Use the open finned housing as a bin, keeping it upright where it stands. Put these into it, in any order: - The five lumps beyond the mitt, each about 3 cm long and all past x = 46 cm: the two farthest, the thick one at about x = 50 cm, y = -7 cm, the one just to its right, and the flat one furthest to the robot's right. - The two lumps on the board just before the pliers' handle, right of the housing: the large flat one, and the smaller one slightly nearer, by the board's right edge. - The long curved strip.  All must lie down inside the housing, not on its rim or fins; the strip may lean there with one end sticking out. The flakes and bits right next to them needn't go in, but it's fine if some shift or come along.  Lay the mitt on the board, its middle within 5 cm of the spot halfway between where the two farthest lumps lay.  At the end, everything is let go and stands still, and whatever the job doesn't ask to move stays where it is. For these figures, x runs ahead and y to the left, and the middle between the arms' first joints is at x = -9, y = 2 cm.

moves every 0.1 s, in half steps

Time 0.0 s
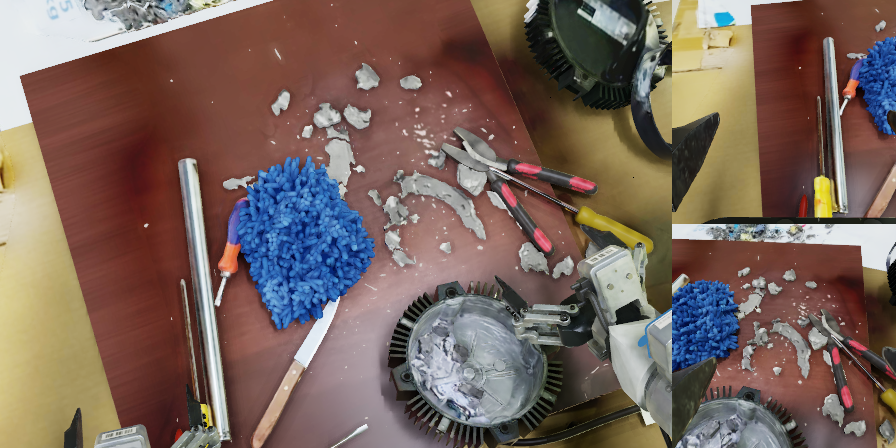C574 R553751319459558570586500551102e632674197 L455749282480557580597502523102e486674139

R491502514
R484506525
R461512559
R446518583e474582578
R433518605495502497460e460598607
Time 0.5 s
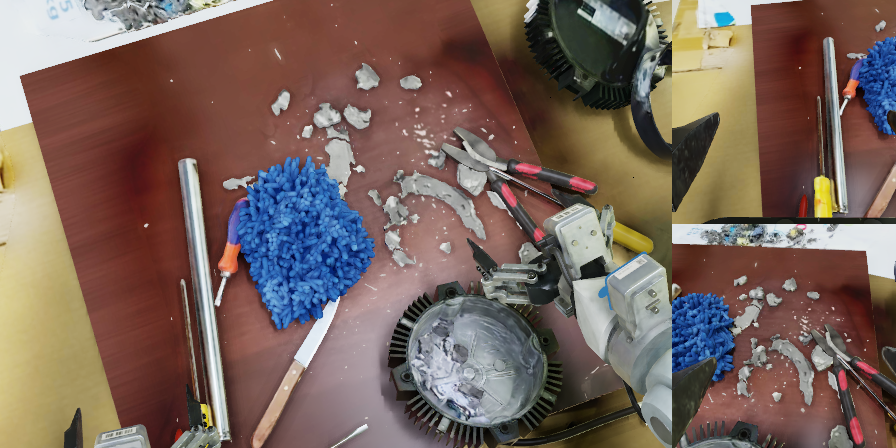C574 R545754332460560569587500550097e627686210 L455749282480557580597502523102e486674139

R428524610487502494460
R422520618478504490460
R425524617467508485469
R423522621464510483481e557480872
R439554619451506468490e524430909
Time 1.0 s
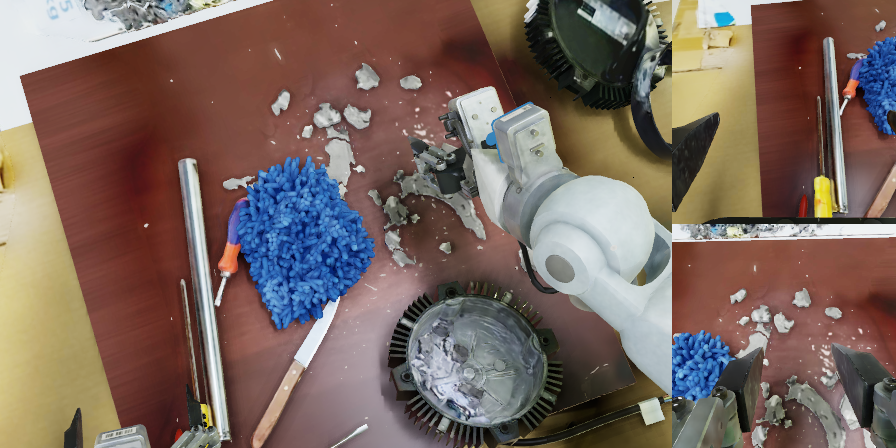C574 R525759354465575557589507545044e618700252 L455749282480557580597502523102e486674139

R445576631443508457500e454392912
R462586655439512451500e390354893
R485590663446514450500e353342831
R505584673457516451500e324332766
R521566656476514462500e341368673
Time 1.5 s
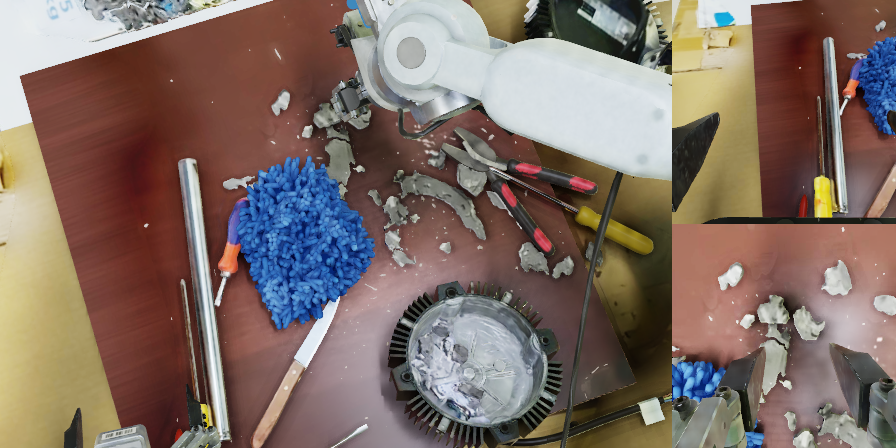C574 R510779373484596522591506540043e599682311 L455749282480557580597502523102e486674139

R524552618490510475500e373414591
R528540562498506486500
R516532517501502494500
R505516503
R501508498e494488508
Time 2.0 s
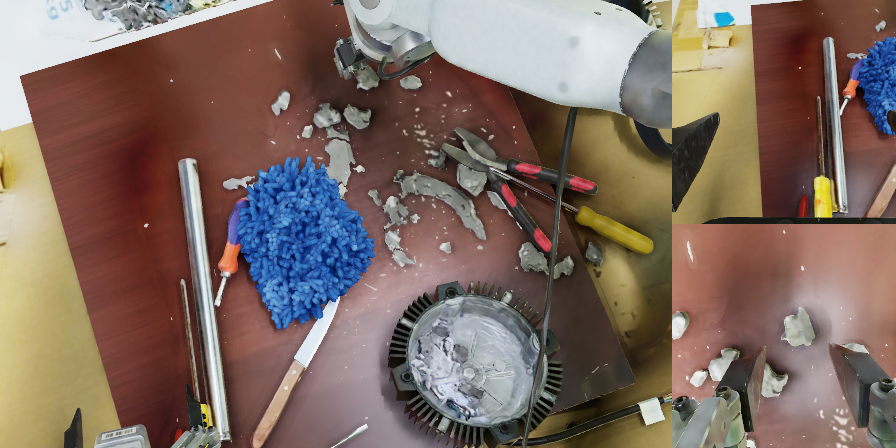C574 R512786384493598520593499537043e583672321 L455749282480557580597502523102e486674139

Re497488507
R503500504
hold
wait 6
R498508504
R499516506
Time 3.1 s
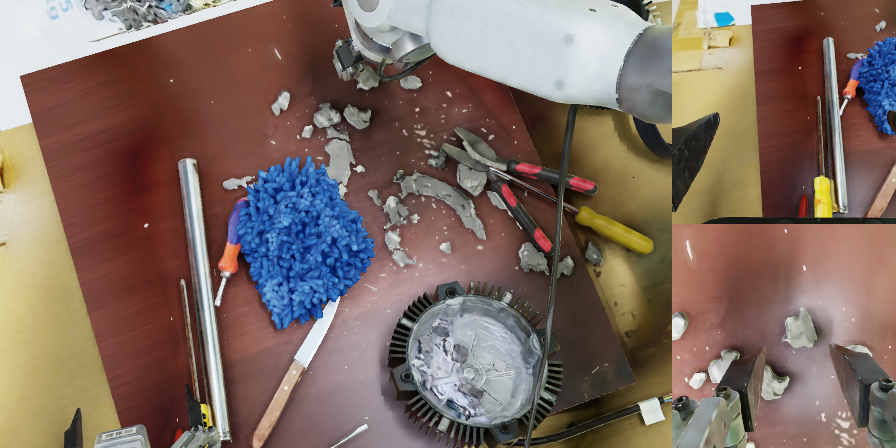C574 R512787385493598520593499537043e582671322 L455749282480557580597502523102e486674139

R502528510504500502500
R505538513e478498501
R506540507502502501500e471496502
R507532512
R506524512
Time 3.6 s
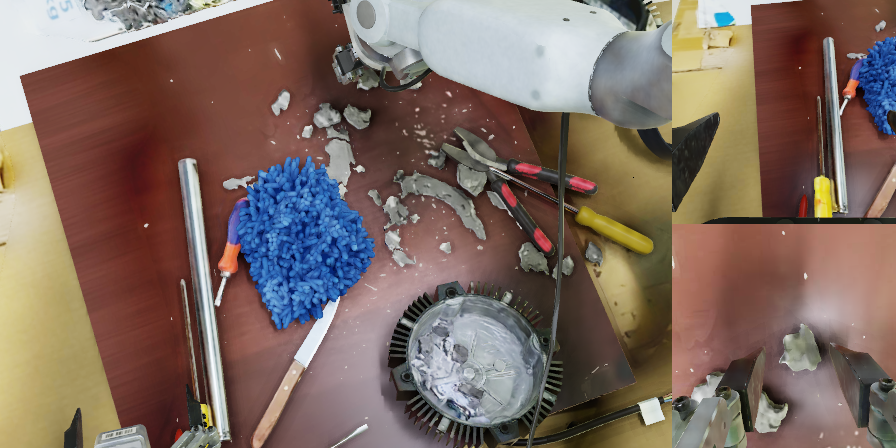C574 R512795388491597522593500537043e576671321 L455749282480557580597502523102e486674139

R504522506
R504516502
R504512500
R504508500501500498460
R504506497500500500460e493490506
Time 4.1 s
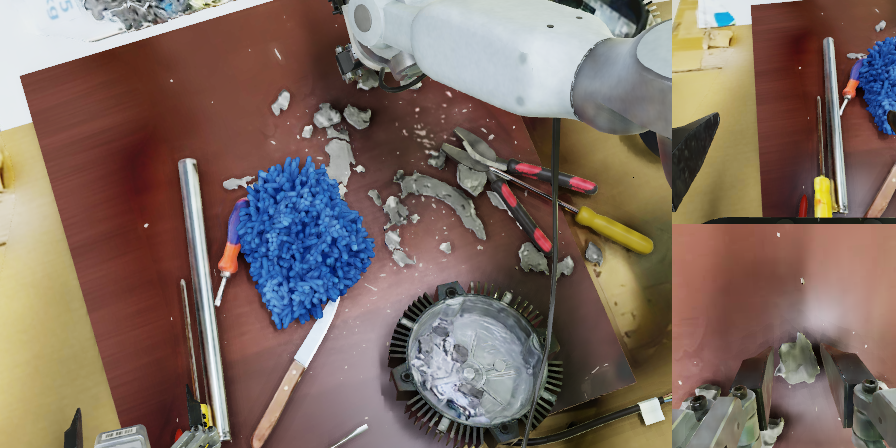C574 R512797389492597523593500536027e572672320 L455749282480557580597502523102e486674139

R503504495500500500468e495488506
R504500500501498498477
R503502499498500499477
R501502498498500499477
hold
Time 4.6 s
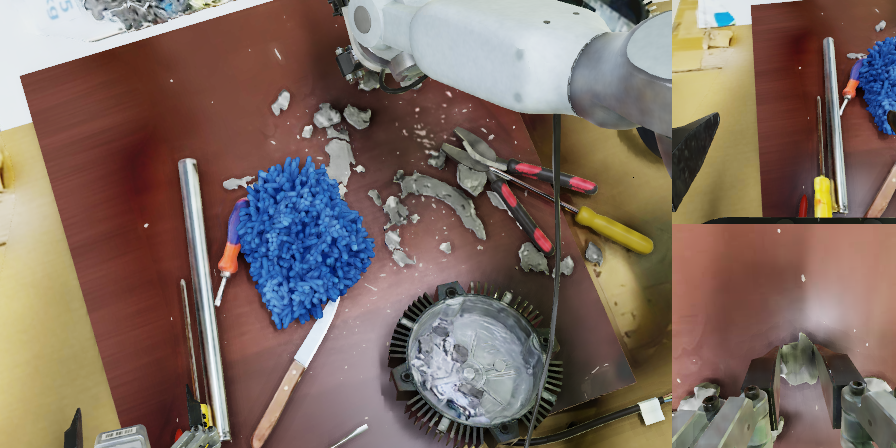C574 R512798388492597523593499537023e571671321 L455749282480557580597502523102e486674139

hold
hold
R503484495
R504466491
R513440458
R521426422499498502490
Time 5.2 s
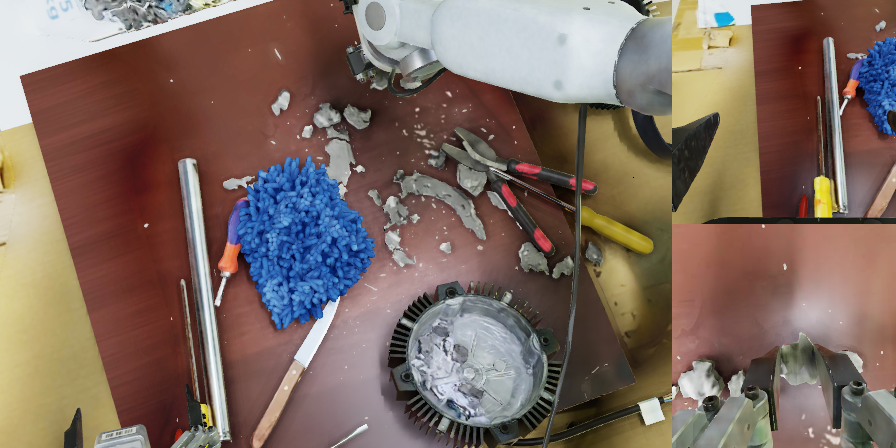C574 R517790384495597523593497535023e583667324 L455749282480557580597502523102e486674139

R526442380493490501490
R522458360490486502490e599472500
R533472354489486499490e587476494
R544478355488484497490
R545480353488484497490
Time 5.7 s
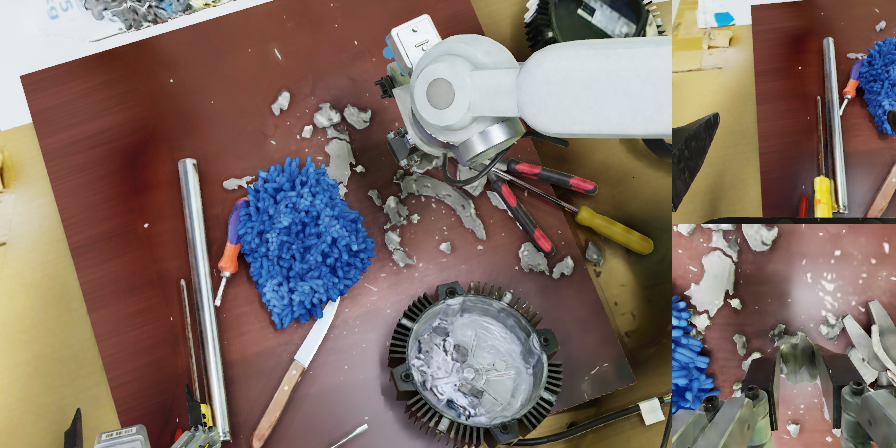C574 R528781352495599516589498545023e608661323 L455749282480557580597502523102e486674139

R548482352486484496490
R548484352486486496490
R549482355489488495490
R548494357491488496490
R545504358490490498490
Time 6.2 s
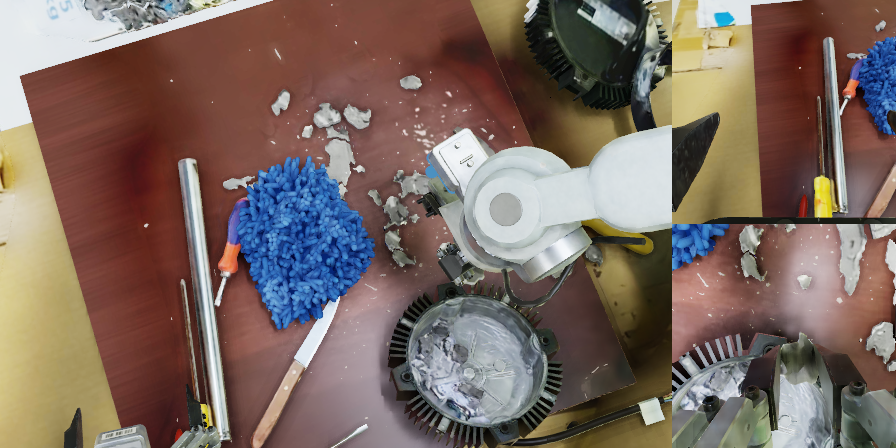C574 R540778318498600507584498554023e620660318 L455749282480557580597502523102e486674139

R539534384494494499490e530528465
R530556413e516540466
R521564446
R510562474
R504546495
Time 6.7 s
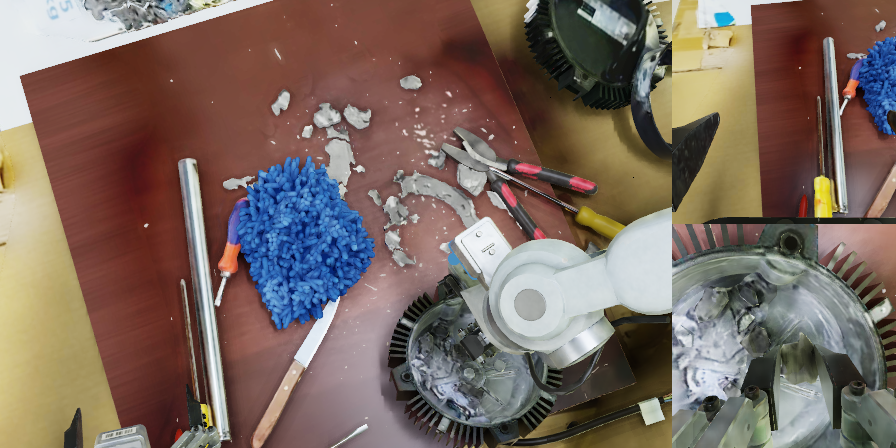C574 R545791303498600505583499556023e622667313 L455749282480557580597502523102e486674139

R505530498
R502514501
R501504498
hold
hold
R499500497498500499514
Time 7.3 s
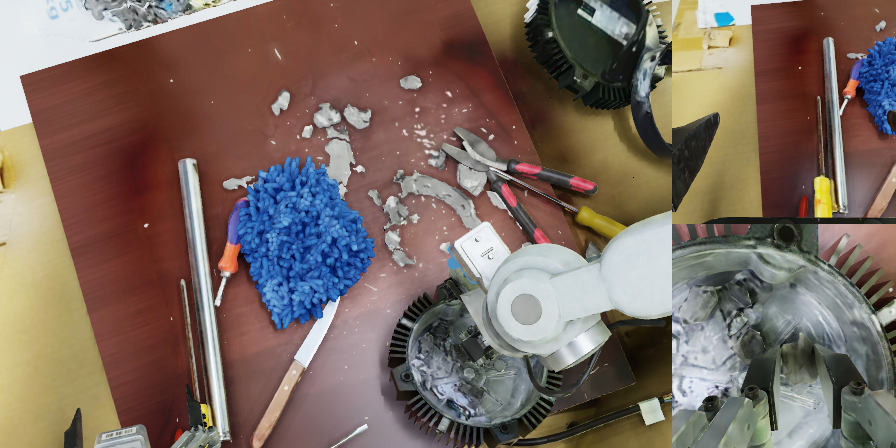C574 R546794303498600505583499556023e621668313 L455749282480557580597502523102e486674139

R499498497498500499513
R496482503500500500511
R493464510
R467448542501498503500
R442440572505496504500
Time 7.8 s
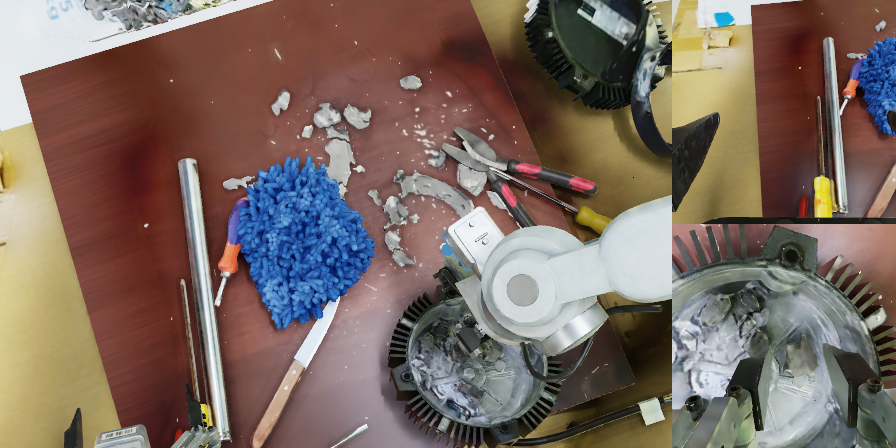C574 R542787307498600505582499557035e620666315 L455749282480557580597502523102e486674139

R418454607509494509512
R410476617511492510512
R412492626513490510509
R409496627515488511500
R415498628515490509500
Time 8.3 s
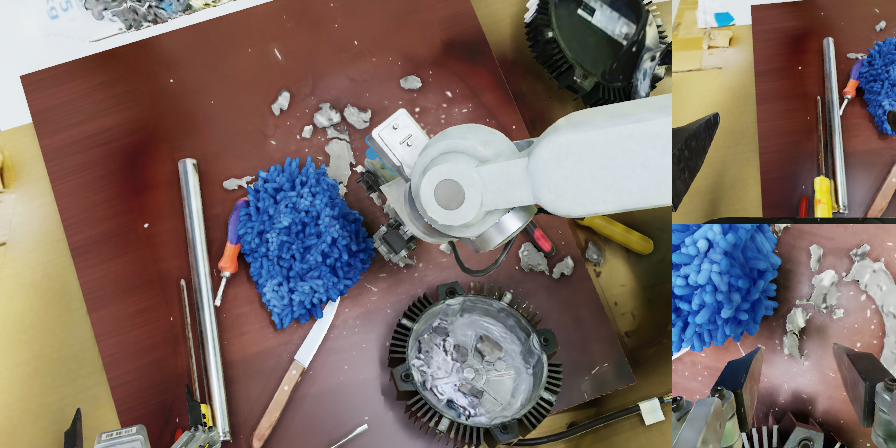C574 R520783334488598513576500565046e608664321 L455749282480557580597502523102e486674139

R413498627515490511500
R413498627515490511500
R417498629514492509500
R421502620512494508500
R428508614510496507500
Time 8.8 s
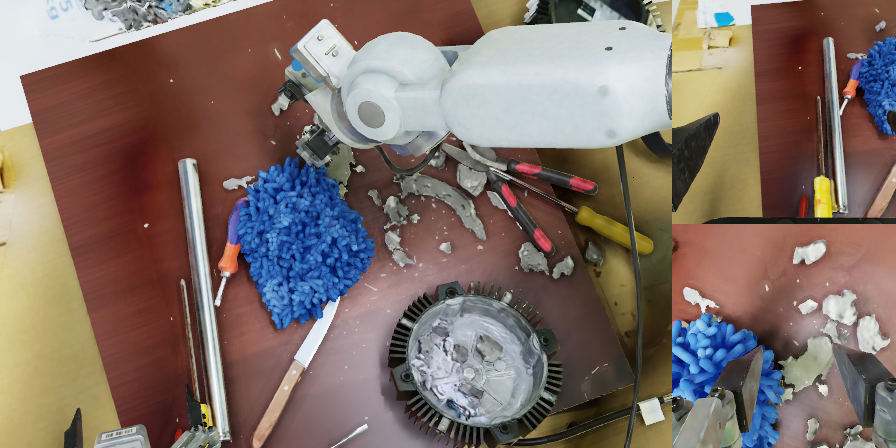C574 R496783363476595522569501572046e589664325 L455749282480557580597502523102e486674139

R448518592505498503500e411492507
R462522577e411494500
R481522555
R493520534
R502514514
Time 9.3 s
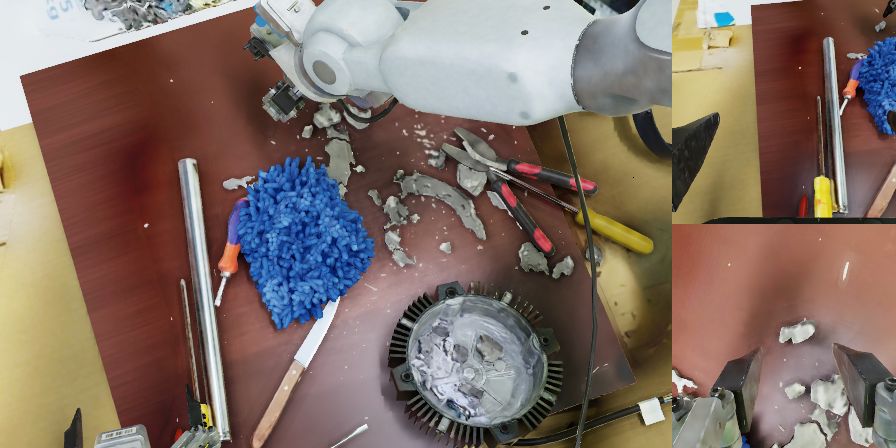C574 R488787376475594523569500573046e573664325 L455749282480557580597502523102e486674139

R504506502
hold
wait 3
R499512502
R495524506
R490534506
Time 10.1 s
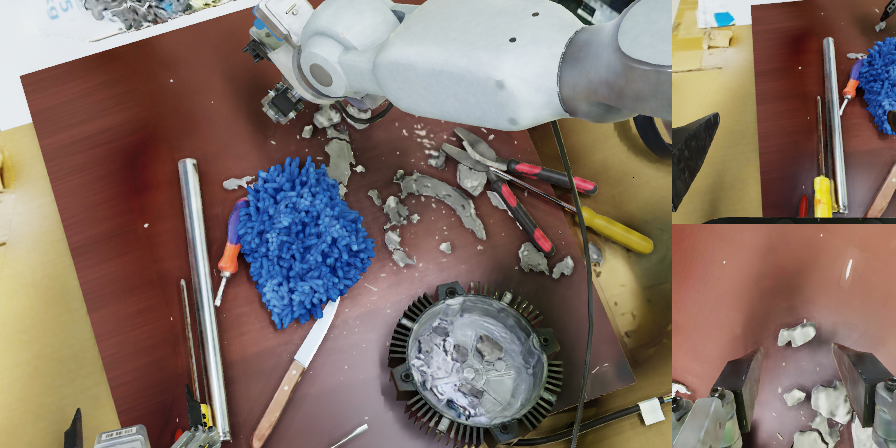C574 R488790377476594523569500573046e570666324 L455749282480557580597502523102e486674139

R490538511
R495534511
R498526513
R499516511
R497510505
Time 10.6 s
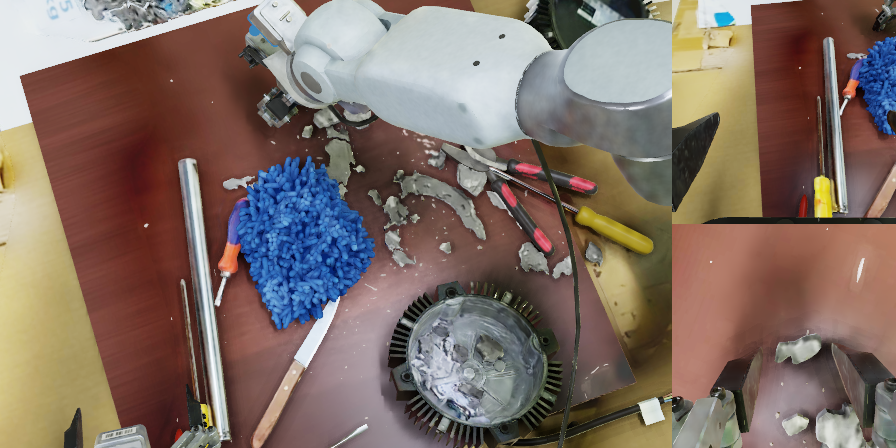C574 R486797379476594523569500572046e562670319 L455749282480557580597502523102e486674139

R498506504503500499460
R497504501502500501460
R498502499500500500464
R498500499500500500472
R498500499500500500472
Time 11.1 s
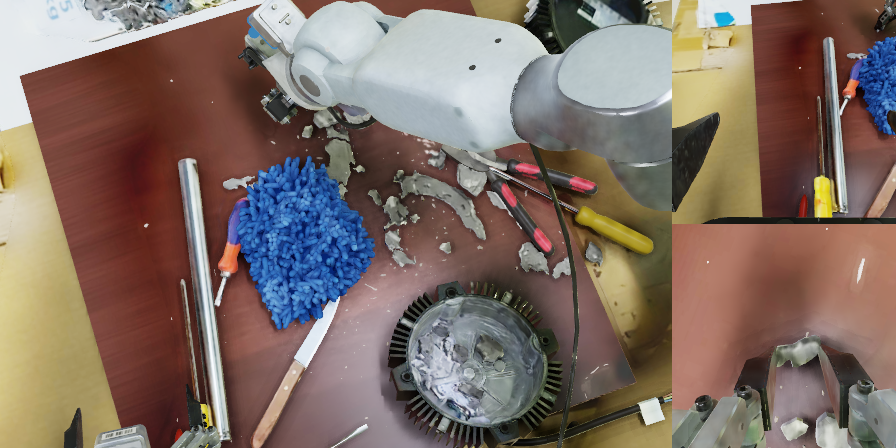C574 R486798379476594524569499572028e561671319 L455749282480557580597502523102e486674139

R498500499500498500472
R501482498
R503466495
R521442466
R536428433497498501490
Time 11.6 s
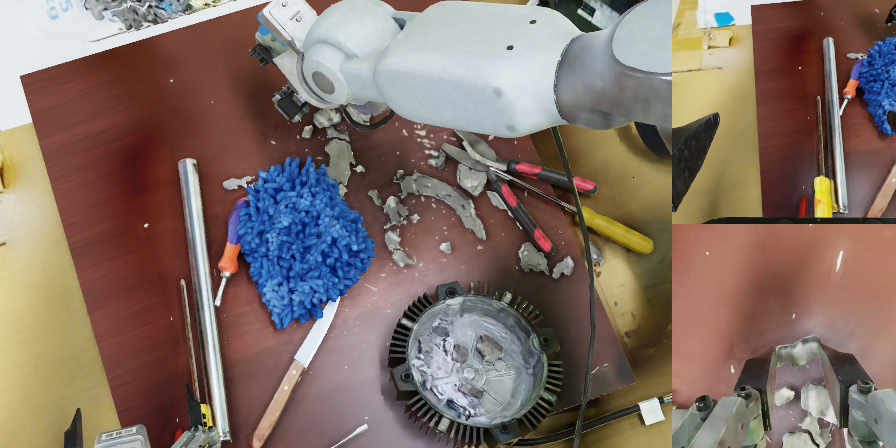C574 R492791376478594525569497572028e572666324 L455749282480557580597502523102e486674139

R550444398494492499490
R554462377493490497490
R568478371490488493490
R571484372488486492490e569466508
R576488377487488490490e557464507
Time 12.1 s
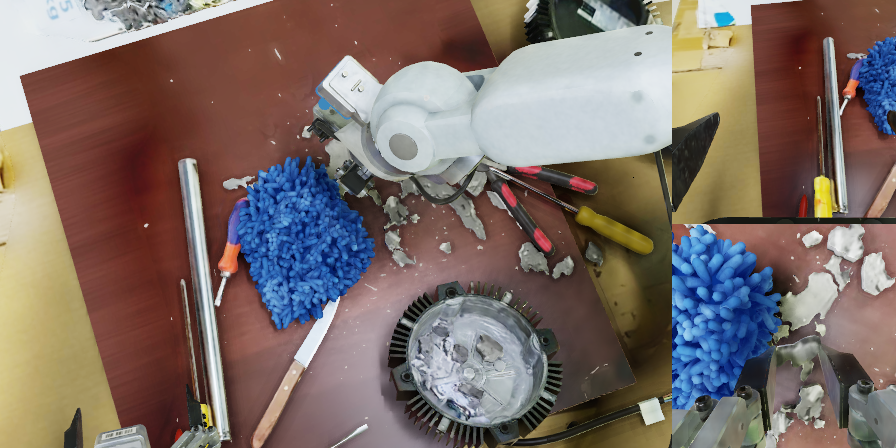C574 R510784348483597517563498577028e597659327 L455749282480557580597502523102e486674139

R580486383490486489490
R580488383490486489490
R580488381488488488490
R580488378490488489490e538474498
R580488378491488491490e534474498
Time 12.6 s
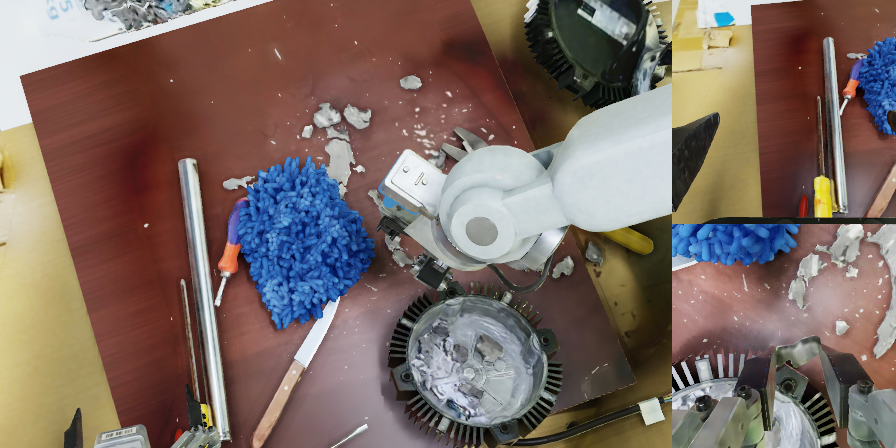C574 R531781320492599508555498584028e609653326 L455749282480557580597502523102e486674139

R580494383491490491490
R579498389493492492490
R566516403495496496490
R556532414
R538544443
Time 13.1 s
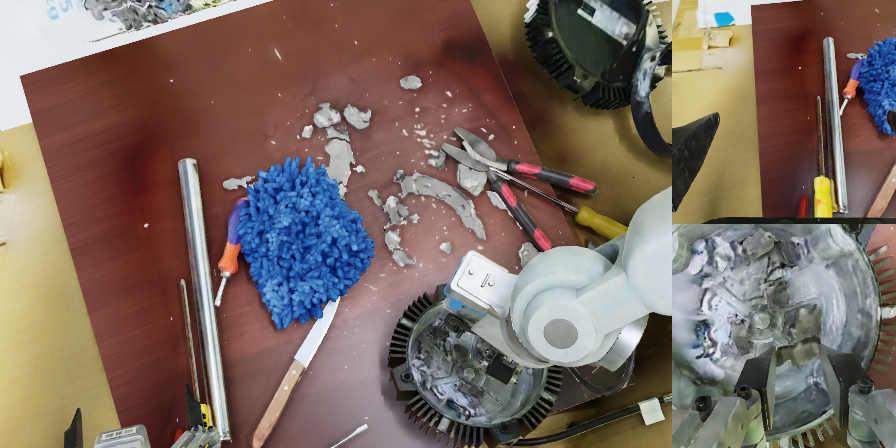C574 R547784298496600504551498586028e617654323 L455749282480557580597502523102e486674139

R524550463e486522496
R509540486e479514503
R504528495
R501514503
R500504500
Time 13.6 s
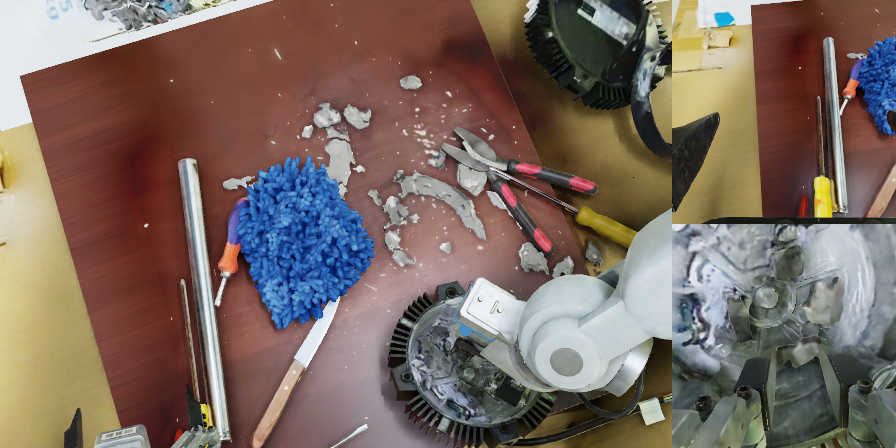C574 R550792294497600503551499586028e614658322 L455749282480557580597502523102e486674139

hold
hold
R498500499499500502514
R498498499500500500513
R497484505500500500511
R493470510
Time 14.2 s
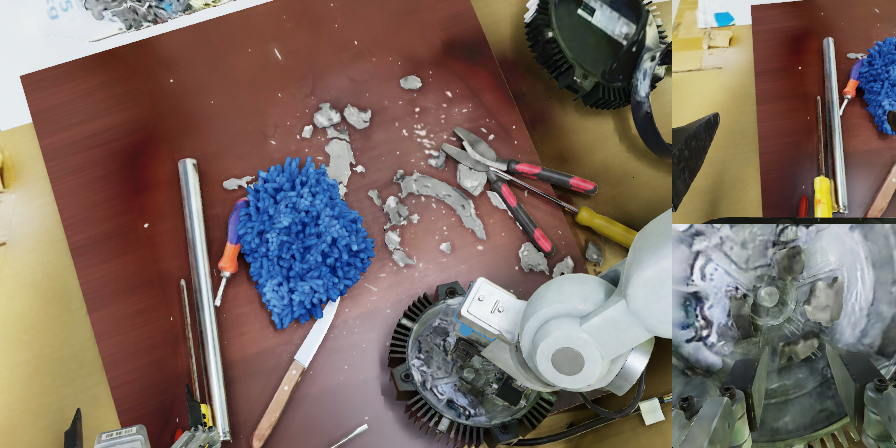C574 R550790294497600503551499586039e614656323 L455749282480557580597502523102e486674139

R475458548
R457452582501496503500
R439464619503494504500e465450532
R438482632504492502500e445454536
R438492641506490501500
